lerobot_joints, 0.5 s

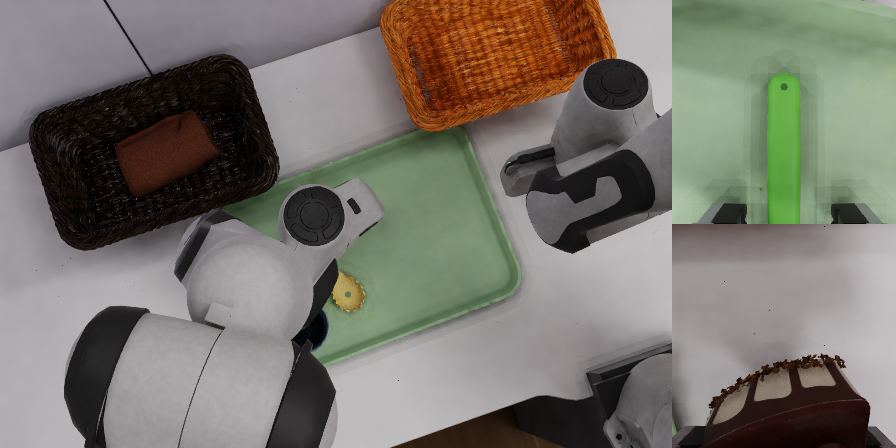R joints -5 20 6 -157 -3 165 53, 328 -312 88, -21 2 -98, -7 -100 0, 57. L joints -35 38 -2 -137 11 175 -17, 361 39 27, 0 0 -100, 25 -97 0, 38. Camera 208 71 1427, 12 -5 -99, -32 -95 1
{"right_j1.pos": -4.5, "right_j2.pos": 19.9, "right_j3.pos": 5.9, "right_j4.pos": -157.4, "right_j5.pos": -2.9, "right_j6.pos": 165.3, "right_j7.pos": 53.2, "right_grip.pos": 73, "left_j1.pos": -35.5, "left_j2.pos": 38.0, "left_j3.pos": -1.6, "left_j4.pos": -136.7, "left_j5.pos": 11.1, "left_j6.pos": 174.5, "left_j7.pos": -17.4, "left_grip.pos": 49}

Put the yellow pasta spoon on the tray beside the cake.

{"right_j1.pos": -4.5, "right_j2.pos": 19.9, "right_j3.pos": 5.9, "right_j4.pos": -157.4, "right_j5.pos": -2.9, "right_j6.pos": 165.3, "right_j7.pos": 53.2, "right_grip.pos": 70, "left_j1.pos": -34.5, "left_j2.pos": 34.1, "left_j3.pos": -2.5, "left_j4.pos": -138.4, "left_j5.pos": 10.9, "left_j6.pos": 172.2, "left_j7.pos": -17.1, "left_grip.pos": 50}
